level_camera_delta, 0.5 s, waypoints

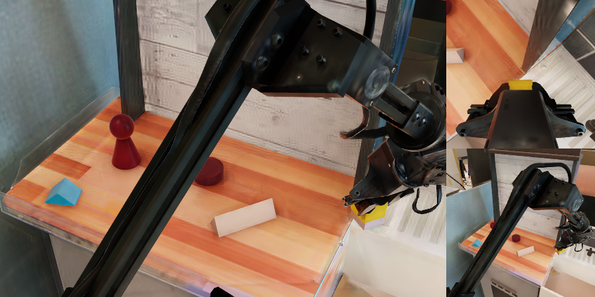R 169 490 518, -19 86 47, 92 0 39, 29. Camera 530, 0 63 78, 100 0 0

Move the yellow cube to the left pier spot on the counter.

R448463483500489500487
